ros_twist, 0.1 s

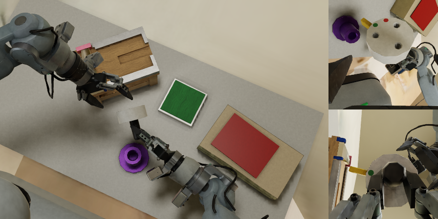R 316 -10 247, 25 96 14, -27 -7 96, 24. L 349 50 305, -6 -65 -76, 40 -71 58, 101. Camera 140 -180 1380, 22 10 -97, 41 -91 0

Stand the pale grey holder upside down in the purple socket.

right_twist: {linear: {x: 0.000, y: -0.004, z: -0.015}, angular: {x: -0.03, y: 0.01, z: 0.00}}
right_gripper: {position: 0.000}
left_twist: {linear: {x: 0.000, y: -0.040, z: -0.055}, angular: {x: 0.00, y: 0.00, z: 0.00}}
left_gripper: {position: 0.101}
